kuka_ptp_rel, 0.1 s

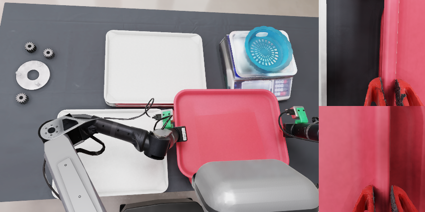R joints 27 92 -40 -26 -72 60, 308 -414 160, 28 0 -96, -3 -100 0, 10. L joints -22 150 -38 46 79 -116, 319 24 156, 30 -44 -84, -2 -89 46, 9. Camera 183 206 1010, 27 -14 -95, -7 -99 13

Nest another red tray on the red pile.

R: PTP_REL {A1 -0.52, A2 -1.02, A3 -0.02, A4 -0.10, A5 0.77, A6 -0.83}
R: GRIP(0.0)
L: PTP_REL {A1 0.59, A2 1.00, A3 0.18, A4 0.62, A5 1.06, A6 -0.62}
L: GRIP(0.0)
